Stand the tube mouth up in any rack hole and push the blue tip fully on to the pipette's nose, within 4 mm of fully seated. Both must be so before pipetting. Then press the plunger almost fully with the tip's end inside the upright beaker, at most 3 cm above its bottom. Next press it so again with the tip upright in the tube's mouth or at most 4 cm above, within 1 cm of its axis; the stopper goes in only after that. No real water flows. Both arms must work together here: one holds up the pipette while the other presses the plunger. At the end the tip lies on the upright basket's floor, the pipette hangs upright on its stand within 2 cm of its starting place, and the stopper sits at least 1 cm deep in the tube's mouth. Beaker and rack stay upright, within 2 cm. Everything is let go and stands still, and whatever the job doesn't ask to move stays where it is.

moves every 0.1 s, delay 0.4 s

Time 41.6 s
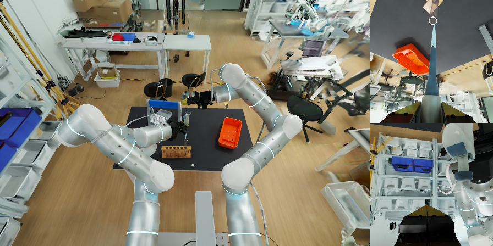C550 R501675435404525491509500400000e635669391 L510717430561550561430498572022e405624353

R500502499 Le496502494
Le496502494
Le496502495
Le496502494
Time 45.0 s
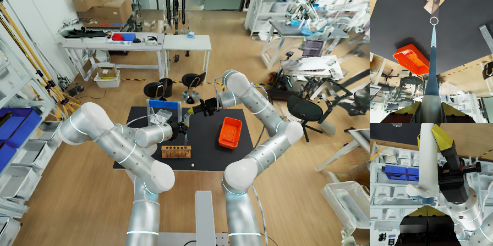C550 R510686428406532487514501401000e640680390 L511717428562551560430499572022e408622354

R500504499 Le498500495
R500504499 Le498500495
R500490499 Le494503498
R499476498 Le494503498
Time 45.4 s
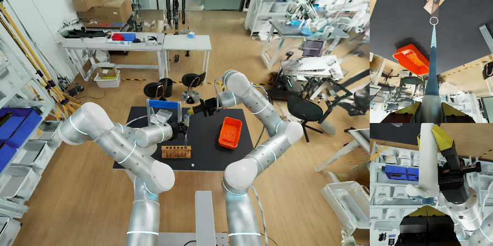C550 R510686428406532487514501401000e640679390 L511717428562551560430499572022e408623354

R509468500 L501502498
R520467504 L501503498
R526466508 L500502500
R527465508 Le497501496
R516477505e500504502
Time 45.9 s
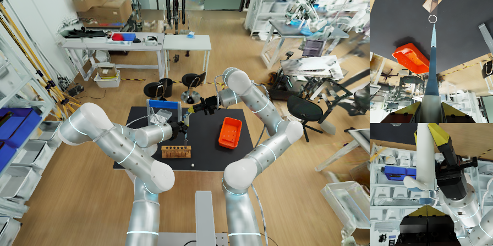C550 R513679428407534485516500401000e639677390 L511717429562550561430499572022e408623354

R505489503e499505503
R499497499
R498500499
hold
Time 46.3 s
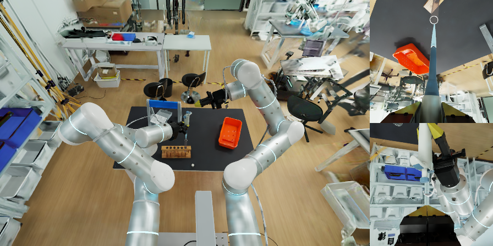C550 R521669430407533486514500401000e640677390 L511717429562550560430499572022e408623354

hold
hold
hold
L501501502e496503501
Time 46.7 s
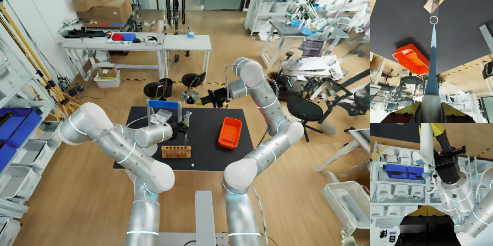C550 R521669430406533486515500401000e640677390 L511717429561550561430499572022e408624356

L504503508501502501490e499504510
L512508513502505502490e503505521
L516507529506508503490e509507534
L525511537506509503490e515510545
L531509550510510504490e521515555
L543514548508512502490e526521562
L555516549509514502490e532526565
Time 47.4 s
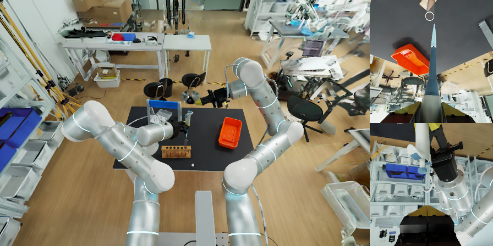C550 R521669430406532486515500401000e639677390 L516720435565550558436495576022e411627366

L562511558512513501490e538533567
L573514552510513498490e544541568
L581518546509512496490e548548566
L585517545509511494490e552555561
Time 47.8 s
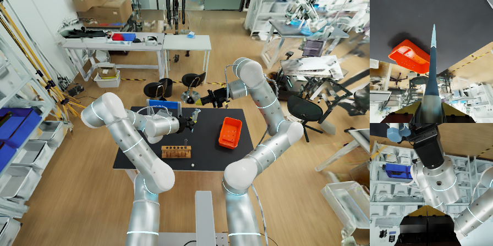C550 R521669430406532486515500401000e639677390 L533726452572546552449483584022e422635388

L587521536506510493490e554559553
L585519535506508492490e554561545
L582517531505505491490e553563537
L575520525503503491490e551563529
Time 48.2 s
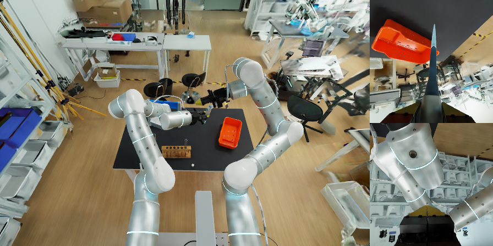C550 R521669430406532486515500401000e639677390 L559733466581537545461477589022e438650407

L566522519501502491490e547559521
L556522517501501492490e543554514
L546520515500500493490e536548508
L536517512499499494490e529539504
